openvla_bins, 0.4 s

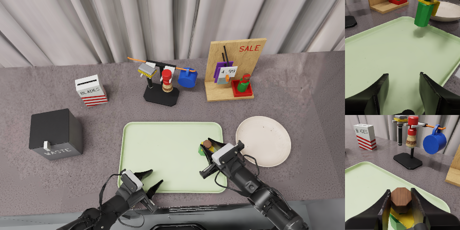R 110 93 755, -56 -54 62, 80 -56 24, 25. L -60 210 785, 64 -34 68, 70 63 -34, 41. Camera 848, -2 -46 -89

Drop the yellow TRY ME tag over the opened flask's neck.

169 114 136 130 139 150 38 128 128 128 128 128 128 108
